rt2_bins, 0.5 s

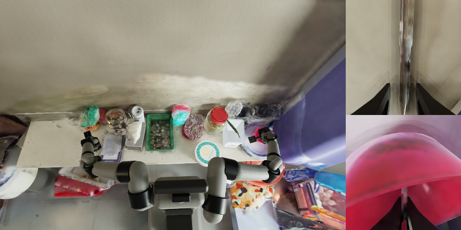R 394 -630 80, 33 -32 -89, 93 26 25, 4. L 366 553 16, 21 18 -96, 43 -90 -7, 26. Camera -90 35 1350, 46 -3 -89, -4 -100 1

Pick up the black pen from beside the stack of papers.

0 128 128 128 128 128 128 193 129 127 128 128 128 128 255
